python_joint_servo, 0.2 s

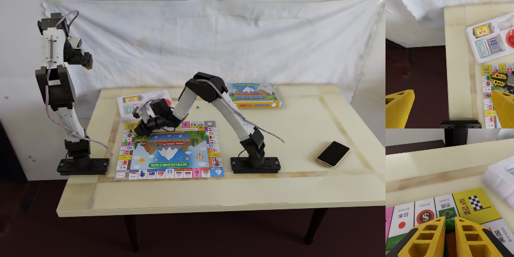R joints 60 135 71 36 -15 -8, 246 174 16, 20 87 -45, 97 -22 0, 10. L joints 12 76 99 -85 7 12, 270 389 329, 48 -1 -87, -3 -100 0, 94. Camera -917 -80 923, 79 -1 -61, -1 -100 0
right.servo_j([1.055, 2.362, 1.248, 0.622, -0.255, -0.143])
right.gripper.move(0.010)
left.servo_j([0.214, 1.320, 1.720, -1.479, 0.126, 0.215])
left.gripper.move(0.094)

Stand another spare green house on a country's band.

right.servo_j([1.055, 2.362, 1.246, 0.625, -0.255, -0.143])
right.gripper.move(0.007)
